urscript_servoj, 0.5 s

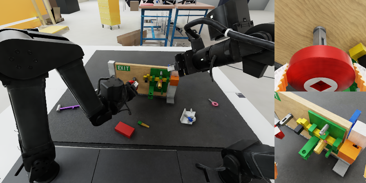R joints 29 55 53 -36 -1 -1, 281 -151 269, 72 34 -61, 43 -90 0, 86. L joints -44 109 26 72 -26 -50, 347 37 121, 93 -33 -18, -12 -71 70, 60. Camera -123 -2 487, 76 2 -65, 2 -100 0
servoj([0.5077, 0.9667, 0.9238, -0.6252, -0.0156, -0.0204]) # right
rq_move(12) # right
servoj([-0.7680, 1.9016, 0.4547, 1.2559, -0.4456, -0.8643]) # left
rq_move(86) # left

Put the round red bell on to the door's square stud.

rq_move(11) # right
servoj([-0.7562, 1.9104, 0.4820, 1.2306, -0.4404, -0.8774]) # left
rq_move(132) # left
